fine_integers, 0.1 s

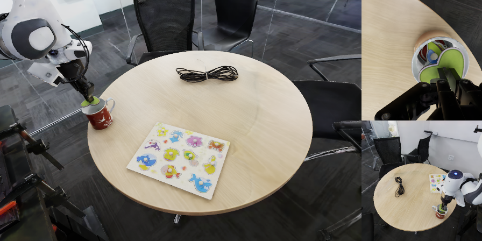R 421 197 131, 1 -1 -100, -26 97 -1, 12. Camera 341 -493 589, 39 56 -73, 75 -65 -9
42123,19732,13057,-4141,31093,-92,1182

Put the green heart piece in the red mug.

42767,19914,12552,-4161,31130,-78,47
